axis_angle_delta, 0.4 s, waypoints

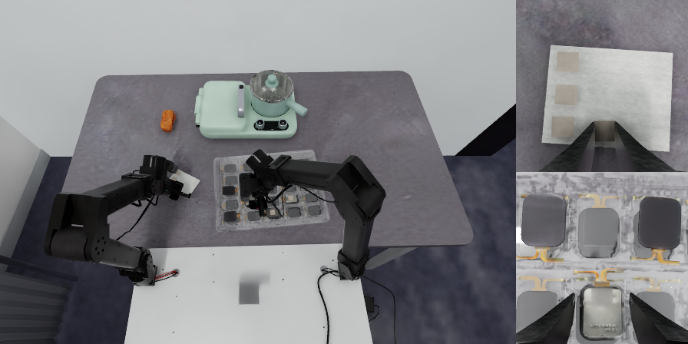R 234 -6 21, -4 42 -91, 100 9 0, 43. L 285 249 15, 39 -17 -91, -41 -91 0, 16. Camera -145 -11 916, 48 -3 -88, -3 -100 2

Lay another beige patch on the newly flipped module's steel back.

right position: 0.0 -0.4 1.7; rotation: 0.41 0.05 -0.91 2.9; gripper: 4.3
left position: -0.3 -0.3 1.6; rotation: 0.05 0.28 -0.96 2.8; gripper: 1.0
